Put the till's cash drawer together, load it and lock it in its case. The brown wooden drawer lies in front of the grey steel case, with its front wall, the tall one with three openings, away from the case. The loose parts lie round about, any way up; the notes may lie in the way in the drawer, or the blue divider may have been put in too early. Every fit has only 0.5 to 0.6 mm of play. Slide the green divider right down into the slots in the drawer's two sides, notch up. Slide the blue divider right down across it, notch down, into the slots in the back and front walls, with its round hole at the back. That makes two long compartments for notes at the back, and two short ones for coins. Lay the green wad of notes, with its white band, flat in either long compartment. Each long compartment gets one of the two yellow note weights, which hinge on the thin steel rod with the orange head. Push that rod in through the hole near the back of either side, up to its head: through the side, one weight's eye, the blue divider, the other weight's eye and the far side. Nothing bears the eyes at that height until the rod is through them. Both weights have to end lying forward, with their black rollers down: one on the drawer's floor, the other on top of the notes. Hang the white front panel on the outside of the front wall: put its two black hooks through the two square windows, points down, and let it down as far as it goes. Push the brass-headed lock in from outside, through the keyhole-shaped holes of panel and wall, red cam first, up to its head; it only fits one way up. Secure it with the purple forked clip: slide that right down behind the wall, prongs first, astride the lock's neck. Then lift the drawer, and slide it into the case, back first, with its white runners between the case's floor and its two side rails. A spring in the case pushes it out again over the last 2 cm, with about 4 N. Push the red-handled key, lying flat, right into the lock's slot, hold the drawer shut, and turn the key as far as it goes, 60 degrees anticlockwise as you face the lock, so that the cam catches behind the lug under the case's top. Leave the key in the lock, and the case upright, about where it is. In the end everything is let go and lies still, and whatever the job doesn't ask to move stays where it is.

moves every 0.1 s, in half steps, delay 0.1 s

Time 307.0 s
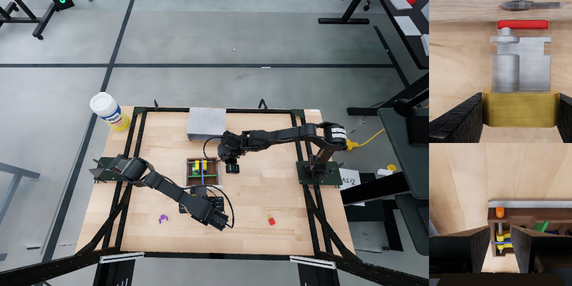C566 R512713328452588499504501400023 L489722276500597525600499503042

L509498504
L508500506
L504500504
hold
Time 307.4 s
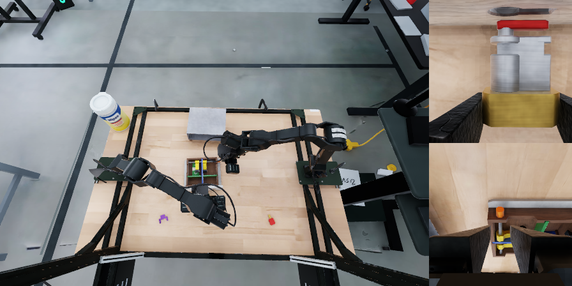C566 R512713328452588499504501400023 L491722277500597525600499503042

hold
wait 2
L499500506
L500498513
L500500518
